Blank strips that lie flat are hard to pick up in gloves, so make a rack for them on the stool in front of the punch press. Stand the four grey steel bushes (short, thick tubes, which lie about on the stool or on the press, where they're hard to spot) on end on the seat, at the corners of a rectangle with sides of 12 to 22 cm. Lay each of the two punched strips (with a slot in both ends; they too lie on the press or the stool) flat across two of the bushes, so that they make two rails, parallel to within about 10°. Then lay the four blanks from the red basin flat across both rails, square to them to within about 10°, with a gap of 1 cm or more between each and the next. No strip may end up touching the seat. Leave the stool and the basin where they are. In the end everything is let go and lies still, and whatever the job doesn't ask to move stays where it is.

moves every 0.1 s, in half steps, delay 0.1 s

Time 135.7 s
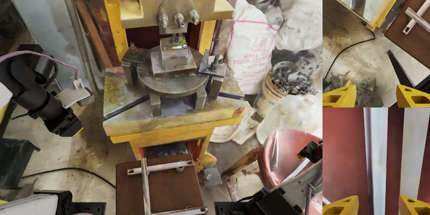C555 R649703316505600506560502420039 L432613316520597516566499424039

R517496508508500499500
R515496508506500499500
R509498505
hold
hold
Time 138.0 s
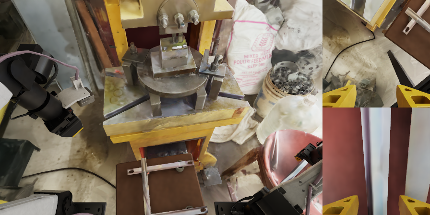C555 R648708316501600507560505420039 L432613316520597516566499424039

R485510496497500505500
R485512494497500505500
R485512492497500505500
R485510494497500505500
R487506496
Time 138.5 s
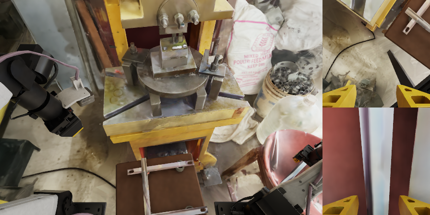C555 R647710315500600507560505420039 L432613316520597516566499424039

R489504495
R491502495
R491502495
R490502497
R492502497
R491502495
R493502495
R493502495
R494502497
R495502497
R495502497
R495502497
R495502497
R498502498
R500500498
hold
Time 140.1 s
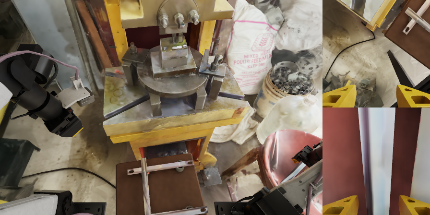C555 R646710315499600506559506420039 L432613316520597516566499424039

R500500500498500500461
R500500500498500500461
R502500500500500500480
R502500502500500500480
R502500502500500500480
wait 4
R513482508503500495490
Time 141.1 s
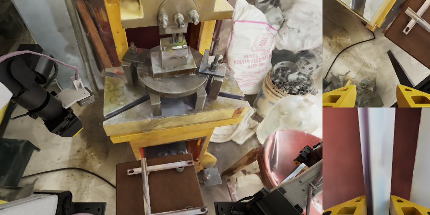C555 R646710315498600506559506420021 L432613316520597516566499424039

R524464515507500491490
R522436515505500491490
R522408513505500491490
R513386520506500487490
R506372531510498483490
R474392530506496487490
